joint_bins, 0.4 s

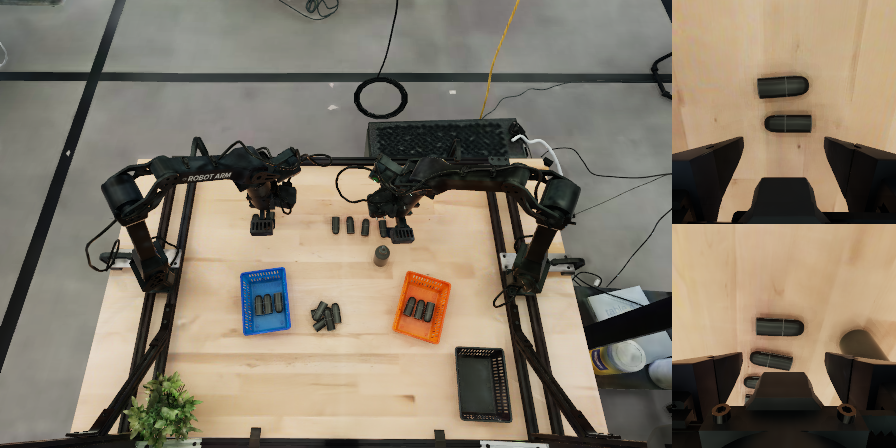R joints -28 105 68 -40 -9 -34, 152 -121 61, -4 26 -97, -99 -13 1, 70. L joints 36 105 69 -54 -1 33, 175 195 56, 0 1 -100, 100 2 0, 69. Camera -292 8 1031, 41 0 -91, 0 -100 0

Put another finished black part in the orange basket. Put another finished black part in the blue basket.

127 131 121 139 125 124 224 128 131 124 135 128 131 225
